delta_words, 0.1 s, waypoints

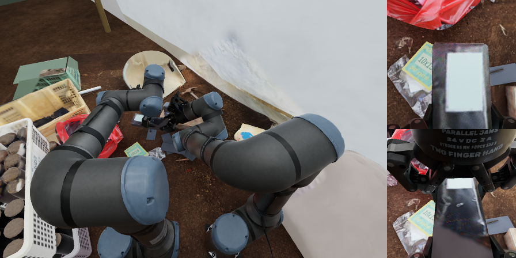R -148 709 589, -75 64 16, 20 0 98, 66. L -227 711 605, -27 96 5, 20 0 98, 66. Camera 919, 0 79 62, 100 0 0

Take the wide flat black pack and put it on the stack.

R right 0 tipaway 0 close 40 L right 0 tipaway 0 open 22
